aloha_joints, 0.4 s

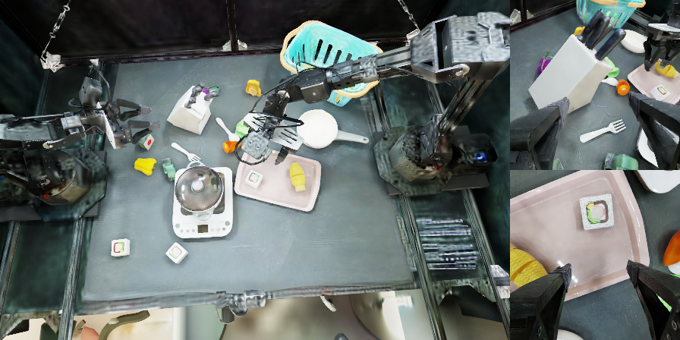R joints -13 11 22 23 51 -78, 29 -69 59, -27 20 -94, 61 79 -1, 58. L joints 26 -44 81 6 -18 -23, 116 216 144, 36 -87 -34, -83 -47 31, 62. Camera -300 -20 808, 36 -2 -93, -7 -100 -1
[0.446, -0.774, 1.409, 0.112, -0.320, -0.408, 1.00, -0.233, 0.191, 0.375, 0.403, 0.884, -1.369, 0.92]

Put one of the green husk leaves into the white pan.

[0.446, -0.774, 1.409, 0.112, -0.320, -0.408, 1.00, -0.321, 0.401, 0.058, -0.009, 1.102, -1.093, 0.94]
